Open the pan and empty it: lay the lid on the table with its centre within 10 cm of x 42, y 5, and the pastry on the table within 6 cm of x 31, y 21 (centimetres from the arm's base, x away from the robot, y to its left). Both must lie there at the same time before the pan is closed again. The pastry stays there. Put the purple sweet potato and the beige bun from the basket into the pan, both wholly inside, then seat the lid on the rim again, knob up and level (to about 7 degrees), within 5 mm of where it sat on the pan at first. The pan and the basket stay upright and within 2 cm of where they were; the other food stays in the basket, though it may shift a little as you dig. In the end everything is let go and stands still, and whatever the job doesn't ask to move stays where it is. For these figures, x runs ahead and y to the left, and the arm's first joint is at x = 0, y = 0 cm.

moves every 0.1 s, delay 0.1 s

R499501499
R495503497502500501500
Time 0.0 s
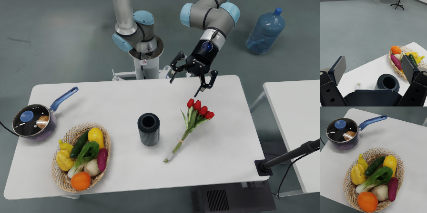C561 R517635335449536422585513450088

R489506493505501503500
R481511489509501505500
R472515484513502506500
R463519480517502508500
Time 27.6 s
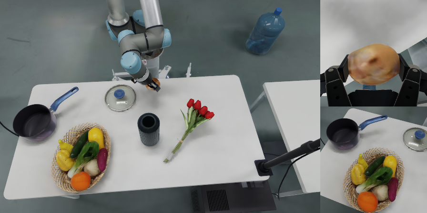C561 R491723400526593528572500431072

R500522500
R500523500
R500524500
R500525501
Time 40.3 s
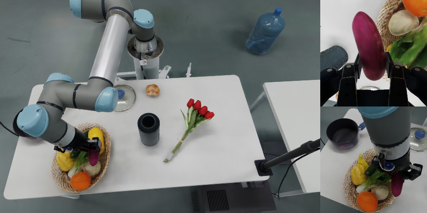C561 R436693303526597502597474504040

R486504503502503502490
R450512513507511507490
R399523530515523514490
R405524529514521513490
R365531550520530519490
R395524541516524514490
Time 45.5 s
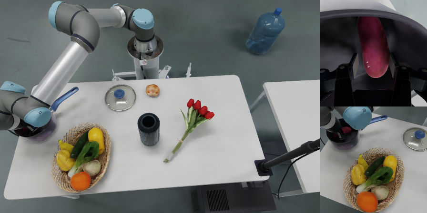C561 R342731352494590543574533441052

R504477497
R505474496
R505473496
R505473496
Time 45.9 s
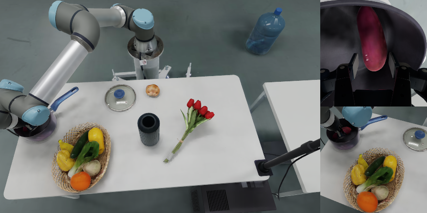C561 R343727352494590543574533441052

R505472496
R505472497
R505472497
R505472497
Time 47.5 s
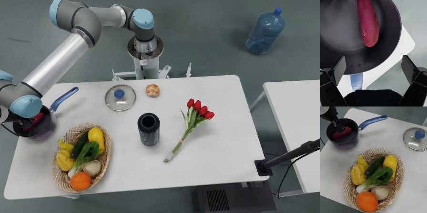C561 R346709350494590543574533441088

R501497499
hold
hold
hold
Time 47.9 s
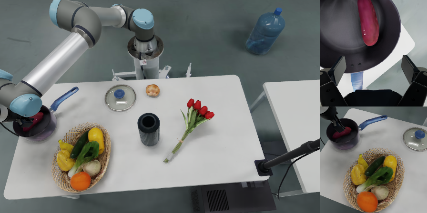C561 R346708350494590543574533441088

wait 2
R504502495499498500500
R515503481497492498500
R534504461493483497500
R557505438488473494500
R581504418484463493500
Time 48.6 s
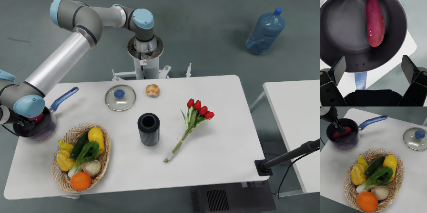C561 R351708344492592539579529446088

R605503405480454492500
R587502424484462493500
R601500422482458493500
R613498424481454494500
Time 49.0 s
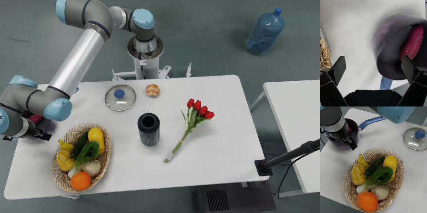C561 R370709325488597523593519469088

R592498442485463495500
R605496442483459496500
R610494448483458497500
R613492452483457497500
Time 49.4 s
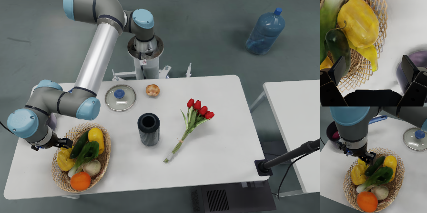C561 R398708308488599503599512504088

R606491461484460498500
R584493472487468498500
R557495483492479499500
R534498491495488499500
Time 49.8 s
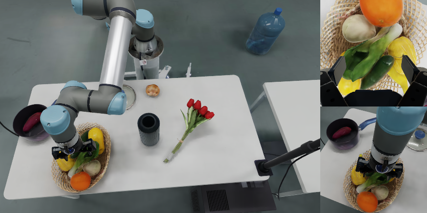C561 R420706299491599488594512531088

R517499496498494500500
R508500498499497500500
R504501500
hold
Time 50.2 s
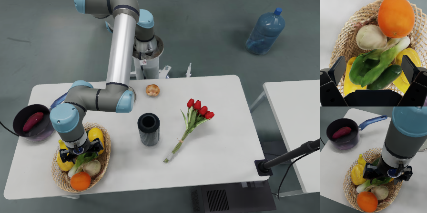C561 R426706297493599484592513538088

hold
hold
hold
hold
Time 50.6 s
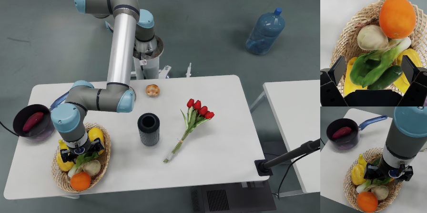C561 R426706298493599484591513538088

hold
R499505499
R498511498
R498517497
R498523497
R498526497
R498527497
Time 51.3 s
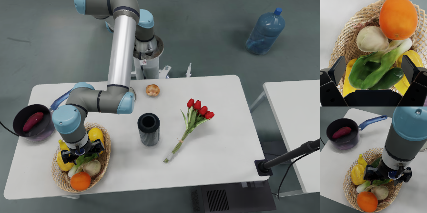C561 R426709297493598484591513538088

R498527497
R498526497
R498526497
R498526497
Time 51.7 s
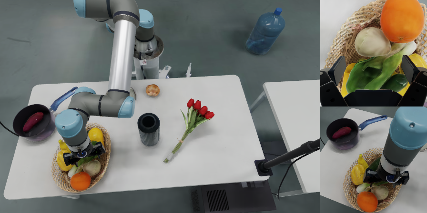C561 R426714296493598484591513538088

R497526497
R497527497
R497527497
R498527497
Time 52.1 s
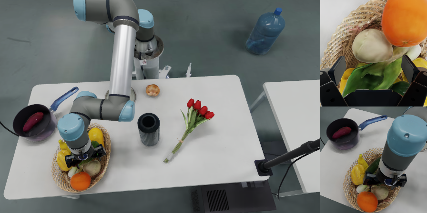C561 R425720295493598484591513538088

R498527497
R498526498
R498524498
R498521498
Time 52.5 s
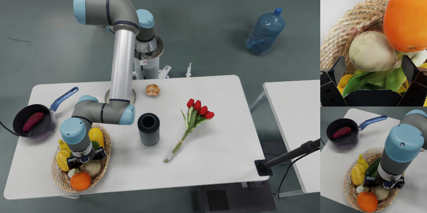C561 R425726294493598484591513538088

R498518499
R499515499
R499511500500500500460
R499508500500500500460
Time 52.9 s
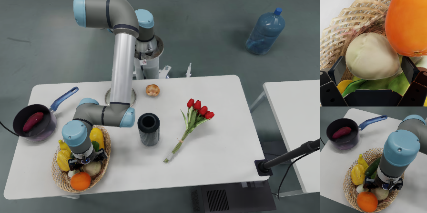C561 R425729294493598484591513538088

R499506500500500500460
R499504500
R499503501501500500460
R499503501501500500460
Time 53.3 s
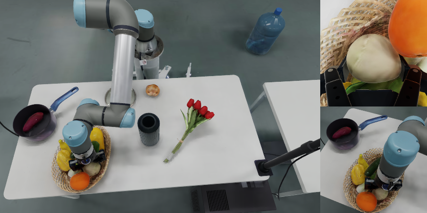C561 R425730294493598483591513538072

R501500502501500500460
R502497502501500500460
R504492503
R506486504
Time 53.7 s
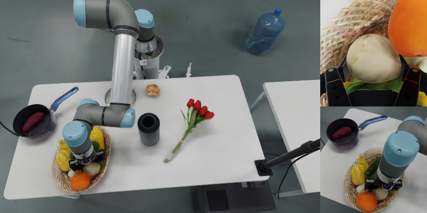C561 R425730294493598484591513538072

R508481504
R506483503
R504481502
R503480501
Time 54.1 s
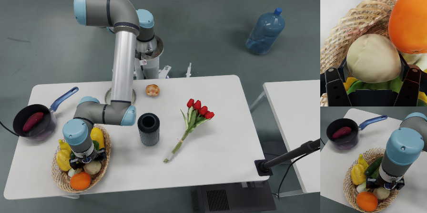C561 R426727295493599484591513538072

R501477501
R501475500
R500473499
R500473499
